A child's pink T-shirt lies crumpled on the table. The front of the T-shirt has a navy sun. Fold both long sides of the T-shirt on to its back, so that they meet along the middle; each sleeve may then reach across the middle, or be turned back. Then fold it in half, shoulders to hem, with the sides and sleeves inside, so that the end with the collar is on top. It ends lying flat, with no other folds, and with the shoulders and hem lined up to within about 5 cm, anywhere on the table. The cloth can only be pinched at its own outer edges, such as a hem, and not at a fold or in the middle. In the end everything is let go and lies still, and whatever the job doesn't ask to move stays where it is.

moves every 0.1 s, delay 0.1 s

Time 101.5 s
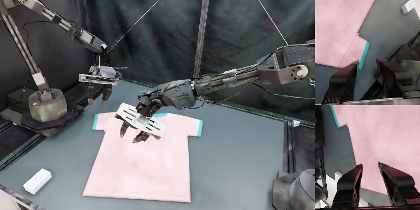C535 R477627385459587526587546484033 L443628433496582443417465456038

R486503493503498497500 L495506495502506498500
R489501496503499498500 L495506496502505499500
R489502496503499497500 L494506496502505500500
R488502495504499496500 L495506496502505499500
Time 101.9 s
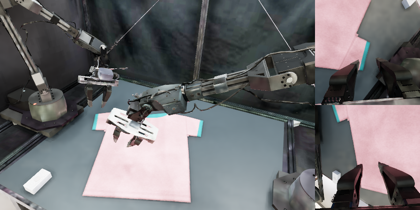C535 R473628382462588527589543486033 L443629432495584446413470460038

R486502495504499496500 L494507496502506499500
R485502493503498497500 L494507496502506499500
R485501494503499497500 L494507496502505499500
R486501495504499497500 L494506496503506499500
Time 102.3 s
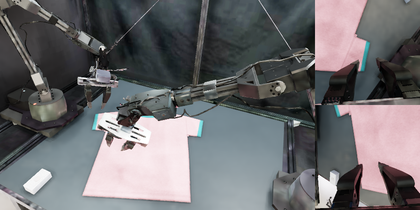C535 R468630379466589529591539488033 L442630431495586449410474466038

R490501496503499497500 L495506497502504499500
R489500496503499497500 L495506496502505500500
R488500496503499497500 L495506497502505499500
R486501495504499497500 L494507496502506499500
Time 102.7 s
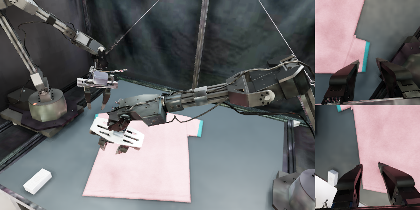C535 R464632377469590530593535489033 L442631430495587452407478471038

R486501494504499497500 L494507496502505499500
R486499494504499497500 L494507496503505499500
R488499496503499497500 L494506497503505499500
R488499496503499498500 L494506497502505500500
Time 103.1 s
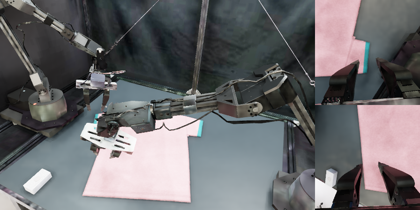C535 R459633374473591532595531491033 L442632429495589455404483476038

R489498498503499498500 L495506498502504500500
R490497498503499498500 L495506498502504500500
R491497498503499498500 L495506498502504500500
R492497499503499499500 L494506498501503501500
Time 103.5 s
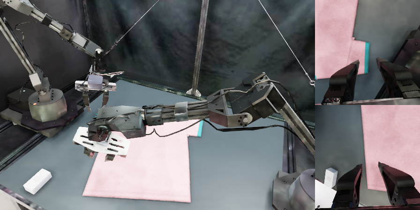C535 R456635372476591533595529491033 L442632429495590457403486481038

R493497500503499499500 L494506498501503501500
R493496499503498499500 L494506498
R494496500503499499500 L494506498501502501500
R494495500503499499500 L494506499501502501500
